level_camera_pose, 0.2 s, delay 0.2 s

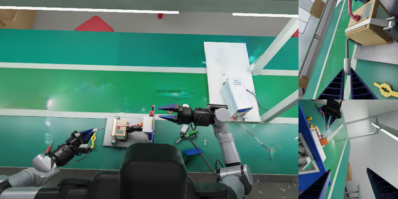R 67 962 363, -99 11 7, -9 -98 20, 69. L -291 1107 310, 62 35 70, 24 77 -60, 12. Camera 1227, 1 91 41, 100 -1 0
R517740341401511507491402520069 L427777328562535570524577440012

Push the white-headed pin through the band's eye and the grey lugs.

R517740341401511507491402520070 L429781319573535559501585448000
